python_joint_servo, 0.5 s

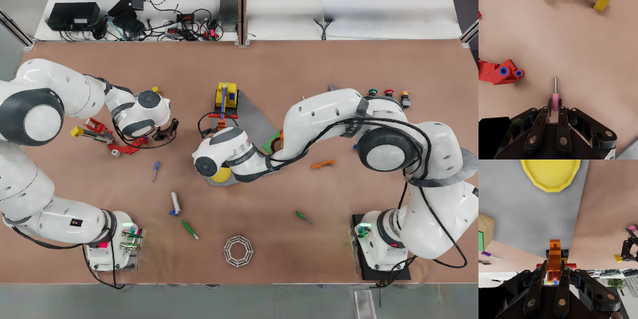R joints 40 46 38 -92 -84 111 -60, 391 99 131, 71 -6 -71, 8 100 -1, 30. L joints -11 18 -10 -145 39 164 -103, 416 348 18, 11 10 -99, 70 -71 0, 13. Camera -83 20 1058, 34 0 -94, 0 -100 0
right.servo_j([0.690, 0.805, 0.665, -1.603, -1.462, 1.937, -1.046])
right.gripper.move(0.030)
left.servo_j([-0.192, 0.317, -0.175, -2.532, 0.681, 2.865, -1.792])
left.gripper.move(0.013)

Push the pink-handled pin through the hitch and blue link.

right.servo_j([0.692, 0.807, 0.659, -1.607, -1.476, 1.943, -1.037])
right.gripper.move(0.000)
left.servo_j([0.034, 0.130, -0.427, -2.610, 0.233, 2.814, -1.158])
left.gripper.move(0.000)
